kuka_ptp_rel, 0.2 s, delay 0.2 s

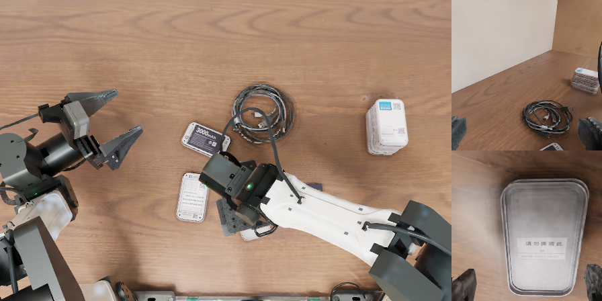R joints 56 101 62 -47 -1 41, 179 7 43, 3 5 -100, 25 -97 -4, 76. L joints 27 88 27 64 82 -5, 323 227 225, 57 -82 0, -82 -57 1, 75. Camera 26 38 890, 33 2 -95, 0 -100 -2

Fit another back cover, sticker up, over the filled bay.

R: PTP_REL {A1 -0.03, A2 1.26, A3 0.08, A4 -0.18, A5 0.11, A6 0.25}
R: GRIP(82.3)
L: GRIP(75.6)
